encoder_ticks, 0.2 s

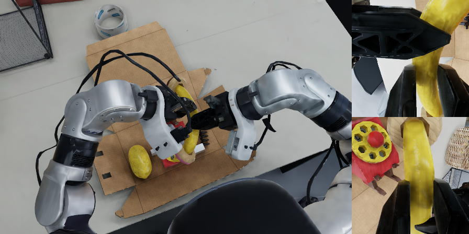R joints -49 -65 23 -12 -2 -42 60, 252 -53 159, 16 75 -64, 11 63 77, 16. L joints -82 32 -40 25 7 -56 -70, 280 -55 165, -5 -72 -69, 13 68 -72, 16. Camera 94 45 674, 34 -13 -93, -36 -93 0
1491,1309,2308,1914,2024,1568,2725,16,1111,2412,1589,2338,2127,1415,1248,16

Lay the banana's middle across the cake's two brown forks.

1491,1309,2307,1914,2024,1566,2726,0,1111,2412,1589,2337,2127,1415,1248,0
